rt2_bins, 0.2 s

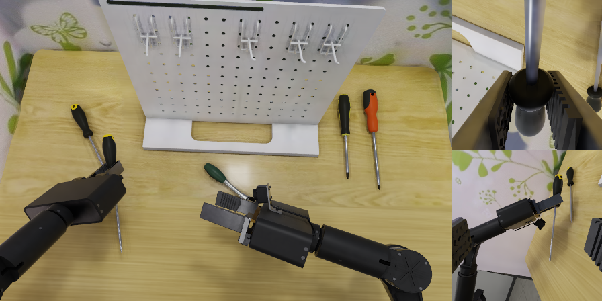R 456 -104 186, 35 93 -12, 33 -25 -91, 80. L 543 103 81, 68 -27 -68, -3 92 -39, 21. Camera 399 -104 669, 29 -3 -96, -3 -100 2

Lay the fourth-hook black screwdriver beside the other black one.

0 128 128 128 128 128 128 0 156 163 119 147 141 149 255
